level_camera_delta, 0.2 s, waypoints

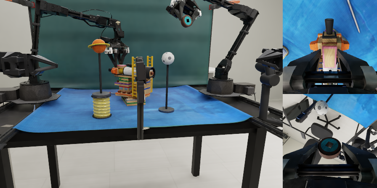R 197 -125 935, -15 81 -56, 85 40 35, 50. L -126 82 1069, 1 100 1, 55 -1 83, 31. Camera 274, 0 22 98, 100 0 0

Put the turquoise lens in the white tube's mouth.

R501499500497506497489 L500500500500500500489
